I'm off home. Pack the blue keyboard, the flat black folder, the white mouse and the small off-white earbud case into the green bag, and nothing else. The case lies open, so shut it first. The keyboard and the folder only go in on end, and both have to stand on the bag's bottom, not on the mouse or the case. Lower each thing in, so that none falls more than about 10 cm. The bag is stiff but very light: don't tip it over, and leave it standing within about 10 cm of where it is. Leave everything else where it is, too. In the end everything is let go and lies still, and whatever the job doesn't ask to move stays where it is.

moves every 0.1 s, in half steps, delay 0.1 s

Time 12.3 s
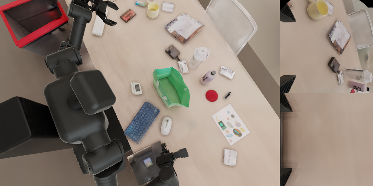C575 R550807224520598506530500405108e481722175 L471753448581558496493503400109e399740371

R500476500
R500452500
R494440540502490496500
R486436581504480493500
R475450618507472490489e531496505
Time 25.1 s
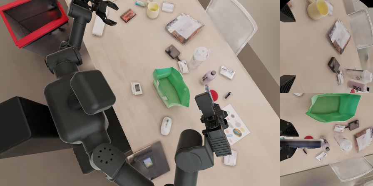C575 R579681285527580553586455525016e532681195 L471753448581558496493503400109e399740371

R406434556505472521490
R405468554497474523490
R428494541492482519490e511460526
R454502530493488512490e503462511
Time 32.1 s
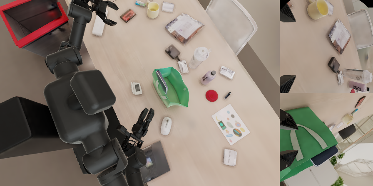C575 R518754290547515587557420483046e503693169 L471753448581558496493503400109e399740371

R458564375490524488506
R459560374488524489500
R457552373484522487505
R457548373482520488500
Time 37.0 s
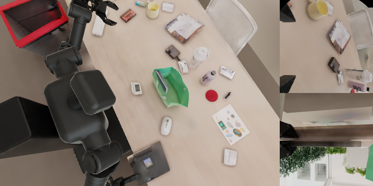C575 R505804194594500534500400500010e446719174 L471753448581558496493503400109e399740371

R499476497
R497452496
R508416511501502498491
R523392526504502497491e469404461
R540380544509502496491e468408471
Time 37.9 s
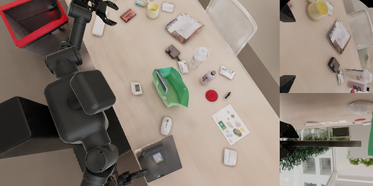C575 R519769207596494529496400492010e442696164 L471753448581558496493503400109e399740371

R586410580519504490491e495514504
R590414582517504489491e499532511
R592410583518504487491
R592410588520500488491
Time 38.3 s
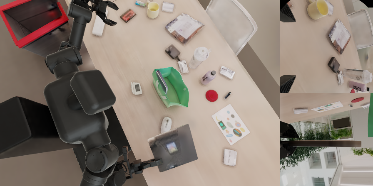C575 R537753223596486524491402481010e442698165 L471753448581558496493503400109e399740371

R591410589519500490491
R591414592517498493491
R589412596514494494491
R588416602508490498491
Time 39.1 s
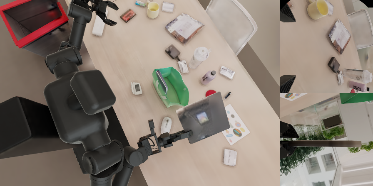C575 R573728262595490531499404470010e468723174 L471753448581558496493503400109e399740371

R577410611488480514491
R562400601485480515491
R554396590483480518491
R536392576482480520491
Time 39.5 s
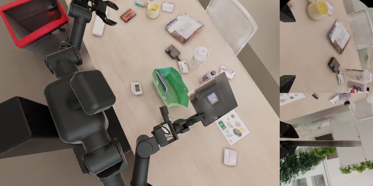C575 R587717283589513544521404484010e495724183 L471753448581558496493503400109e399740371

R525390563481482522491
R510388549481482524491
R501384537480482525491
R488378518479484530491
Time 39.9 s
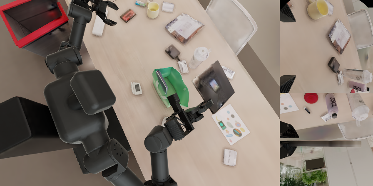C575 R589701296572546552549413509010e522709194 L471753448581558496493503400109e399740371

R475376509481484535491
R457372500482484542491
R441376491483484550491e550360543
R439396488485486549491e526354519
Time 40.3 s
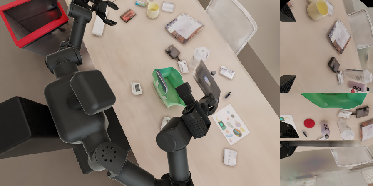C575 R577683296540577549575442531010e534686202 L471753448581558496493503400109e399740371

R441418482483488548491
R448468486479494543491
R459500492477498538491
R471520498480498528491
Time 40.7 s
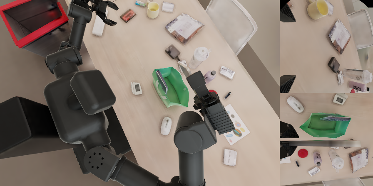C575 R565677294509591540586472542010e536665204 L471753448581558496493503400109e399740371

R486516501484500517491
R492508502492500507491
hold
R502494501
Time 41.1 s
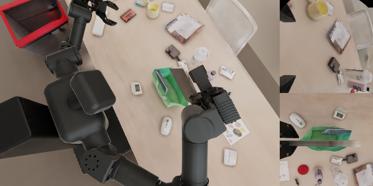C575 R562681294499595532588486545010e536657207 L471753448581558496493503400109e399740371

R502496501
R500494500
R500496500
hold
hold
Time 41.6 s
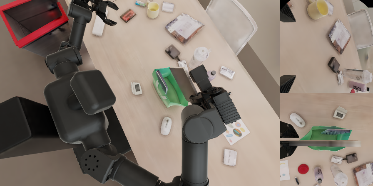C575 R562680294499595532588486545010e536657207 L471753448581558496493503400109e399740371

hold
R500518509498500499491
R498538517494500499491
R493568526489500499491
R494584533488500498491e507498524
R491592534487500500491e507496529
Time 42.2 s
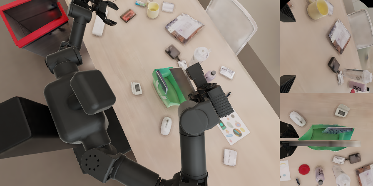C575 R562692299501596527588487545010e537659211 L471753448581558496493503400109e399740371

R493588530486502497491
R493592530486500497491
R491598529487500500491
R491598529488500498491
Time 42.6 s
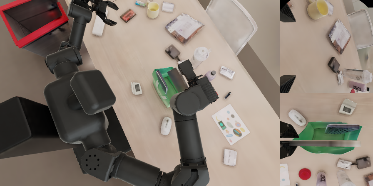C575 R561707305503598519589488544010e539660218 L471753448581558496493503400109e399740371

R491596529488500498491e510520544
R487596525489500499491e510524541
R489590521491500500491
R486588518493500501491
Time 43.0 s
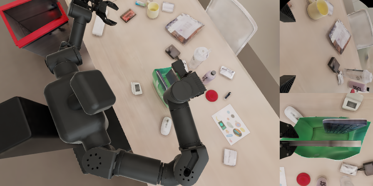C575 R560726311506599512589489545010e542665227 L471753448581558496493503400109e399740371

R486584518493500501491
R485576515
R484570512
R485564508
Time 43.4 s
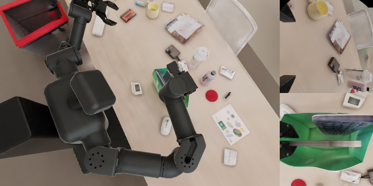C575 R558741315506599509589490545010e543674233 L471753448581558496493503400109e399740371

R482560508
R483552507497500501491
R485546508e498520517
R491528504500500500514
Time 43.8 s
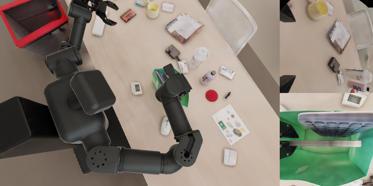C575 R555753317507599508589491545010e543680236 L471753448581558496493503400109e399740371

R495510497499500502512
R496502498499500502509
R497504496
R497504496
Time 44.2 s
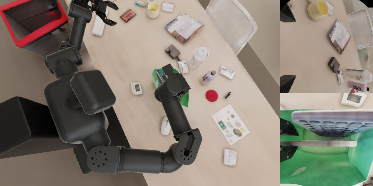C575 R555754317506599508589491545020e542681237 L471753448581558496493503400109e399740371

R497504496
R497504496
R496504498
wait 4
R498476499502500501500
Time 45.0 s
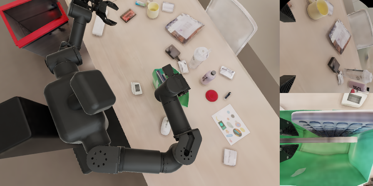C575 R555754317506600507589491545020e542681236 L471753448581558496493503400109e399740371

R497452496505500503500
R503410495512500502500
R503386490518500505500
R491370484530496512500
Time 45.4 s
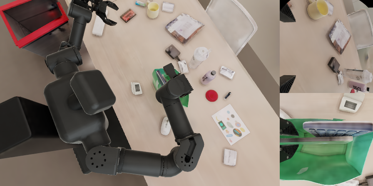C575 R553743315502599512589493545020e542677231 L471753448581558496493503400109e399740371

R475366475539490516500
R429416476544480519500
R384468483547472523500
R366524492541474524510
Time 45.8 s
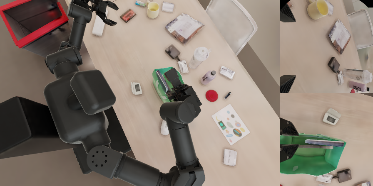C575 R537722311482589542583491556020e537681208 L471753448581558496493503400109e399740371

R374552503539482521510e448574411
R389586517534494525515
R411606527531506526510
R422624531530516529514
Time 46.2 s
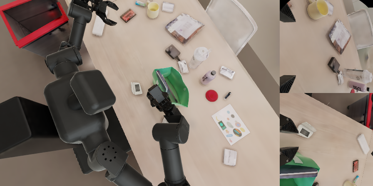C575 R518733315469573561581486558033e528694193 L471753448581558496493503400109e399740371

R429634530529522531510
R429640526530530532511
R425640521531536535507e409594474
R422630515526534532505e405598490
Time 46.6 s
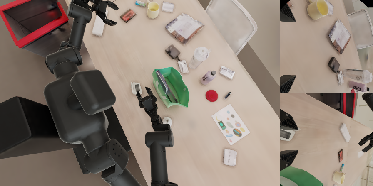C575 R506757324472547584592488538046e515710186 L471753448581558496493503400109e399740371

R427618513522534527500
R447586515515524519500
R462562511507514513500
R488526510504506505500
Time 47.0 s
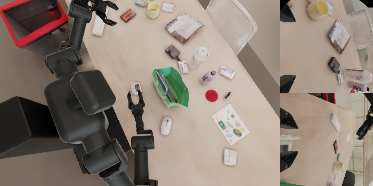C575 R494778328485530594599499516049e500726186 L471753448581558496493503400109e399740371

R495510502
hold
hold
hold
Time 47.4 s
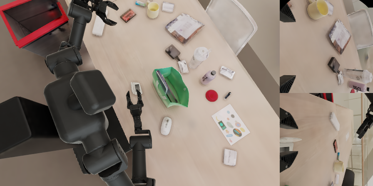C575 R493779328485529594599501516049e498728188 L471753448581558496493503400109e399740371

R501516514
R498530529
R506528535
R519520533
R533508522
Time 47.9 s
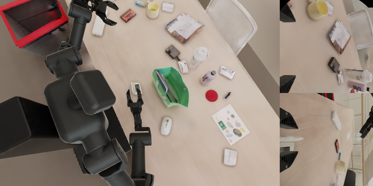C575 R493784333484529594599501516049e497732192 L471753448581558496493503400109e399740371

R538496514
R543496509
R544500507
R542508507
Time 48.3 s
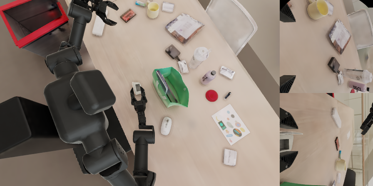C575 R501785336484529594599501516049e499734196 L471753448581558496493503400109e399740371

R541512508
R535520507
R532522508
R524526506
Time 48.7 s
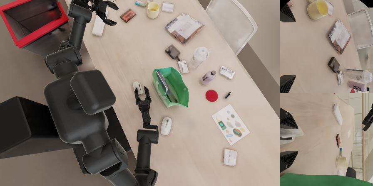C575 R506788337484529594599501516049e500735198 L471753448581558496493503400109e399740371

R520526504
R514524503
R510520503
R505516503
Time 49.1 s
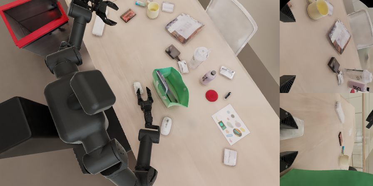C575 R510794337485529595599501516049e499737202 L471753448581558496493503400109e399740371

R504516502e489510508
R502492501499500497510e491502495
R499472497498502499510
R475474491500500500529
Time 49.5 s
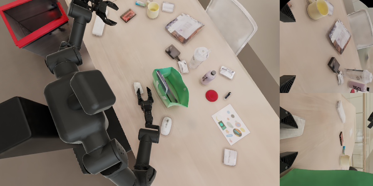C575 R510794338485529594599500516054e498738202 L471753448581558496493503400109e399740371

R455490487500500500525
R448506483500500500530
R455508487500498500519
R475504491499500502512
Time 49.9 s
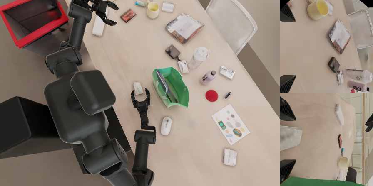C575 R502792335485529595599499516086e496737198 L471753448581558496493503400109e399740371

R493500496
hold
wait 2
R503520511506494501500
R507538524512488502500
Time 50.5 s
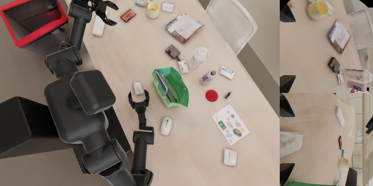C575 R500793335484528595599500517094e495737198 L471753448581558496493503400109e399740371

R508548527509492500500
R507544522
R501526512502500501460
R502508505500500500460
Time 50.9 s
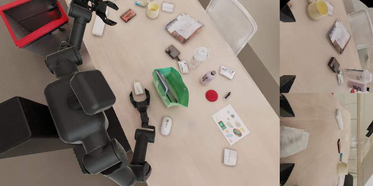C575 R501801339480523595598500521088e493742208 L471753448581558496493503400109e399740371

R501500503500498500460
R501496503501498498460
R503498504501500498460
R501498503501500498460
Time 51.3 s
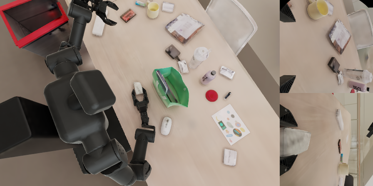C575 R501802339479523595598500521059e493743209 L471753448581558496493503400109e399740371

R501498503500500500460
hold
hold
hold
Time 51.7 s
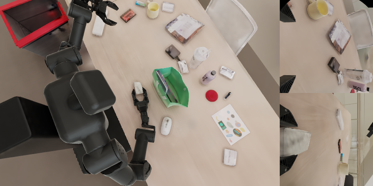C575 R501802339479523595598500521059e493742208 L471753448581558496493503400109e399740371

hold
R500476500
R500454500
R503414490504488488490
R502384483506476476490
R513366475507466461490
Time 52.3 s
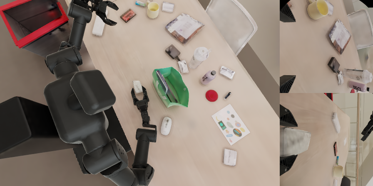C575 R500789338474523594596495527059e498738203 L471753448581558496493503400109e399740371

R513364468507458454490
R523364465508456447490e559438470
R529364463509456446490e553440481
R542366468508456447490
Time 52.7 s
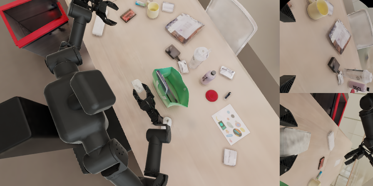C575 R502759330452532582572461557059e512724196 L471753448581558496493503400109e399740371

R555370473505456444490
R576374484502460445490
R587378490501462446490
R601384497500466445490
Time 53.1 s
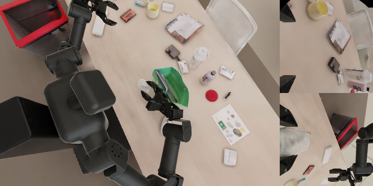C575 R512737325444549566536442573059e523714201 L471753448581558496493503400109e399740371

R607388503497468446490e565452591
R613392506491472445490e562438601
R615398509489476444490
R618412509485478440490
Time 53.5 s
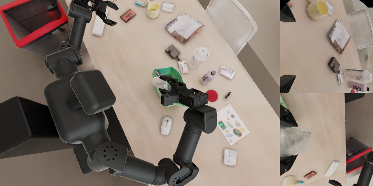C575 R533718323454574549493442581059e536702218 L471753448581558496493503400109e399740371

R618426509480480439490
R596454508480482448490e522382569
R577482505478486456490
R556502498480492469490
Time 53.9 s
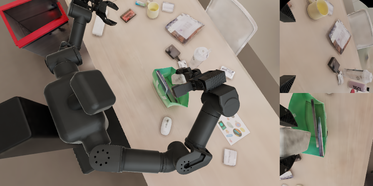C575 R554707324481593532460463584059e542683235 L471753448581558496493503400109e399740371

R537508499486494479490
R519508499492498489490
R507502499
hold
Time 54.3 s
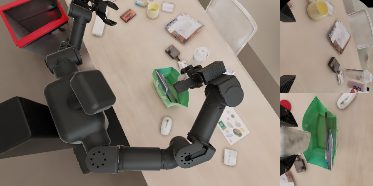C575 R560708324492597523453476585059e542674240 L471753448581558496493503400109e399740371

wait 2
R502522501
R500544504
R494574503499498497490
R491592504e502518476
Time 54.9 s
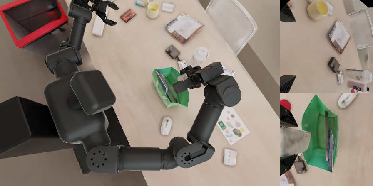C575 R560713325494597524453476585059e542676240 L471753448581558496493503400109e399740371

R492598502499498497490e501516478
R501596498498500495490
R495594504501500498490
R494598503501500498490
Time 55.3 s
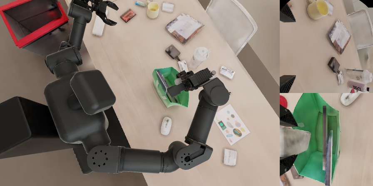C575 R559732327497597525451477584059e542682236 L471753448581558496493503400109e399740371

R495594504
R495590504500498500490
R497586505
R495584504
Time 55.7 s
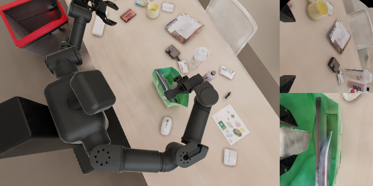C575 R560750329499597526450477584059e541690236 L471753448581558496493503400109e399740371

R497582505500498500490
R498580504
R498578504
R498578504
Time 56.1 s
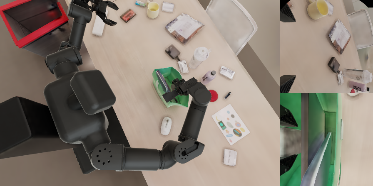C575 R560768330500596526449477583059e540696239 L471753448581558496493503400109e399740371

R496566503
R496554500497498501490
R497528501499498502514
R496510500499500502514
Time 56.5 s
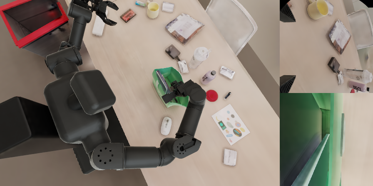C575 R560777331499597526448478583059e538700241 L471753448581558496493503400109e399740371

R499504497500500500512
R498502499500500500505
hold
hold
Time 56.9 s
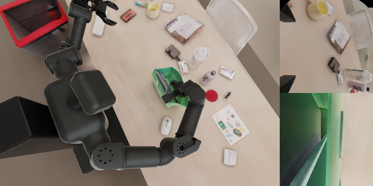C575 R560778331499597526448478583071e538700242 L471753448581558496493503400109e399740371

hold
hold
hold
hold
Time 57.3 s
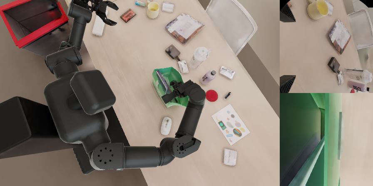C575 R560778331499597526448478583071e538700242 L471753448581558496493503400109e399740371

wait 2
R498478499
R497456496
R502428496
R503410495500502500500
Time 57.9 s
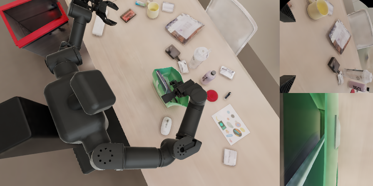C575 R559773330498597525449478583071e539698240 L471753448581558496493503400109e399740371

R503398495
R503396495
R503388495500502500500
R502378492
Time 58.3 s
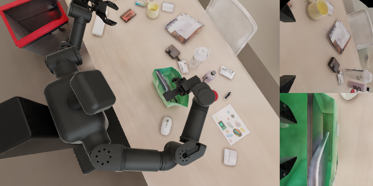C575 R558753328497597524450478584071e541691237 L471753448581558496493503400109e399740371

R507370490501502503500
R508366489500502504500
R508366484502504508500
R506366480507504513500
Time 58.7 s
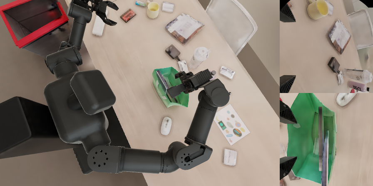C575 R558727325493597523453476585071e542681235 L471753448581558496493503400109e399740371

R480424457517508532500
R450478441527512551500e494518392
R432534423527516560500e481548370
R424558421522516560500
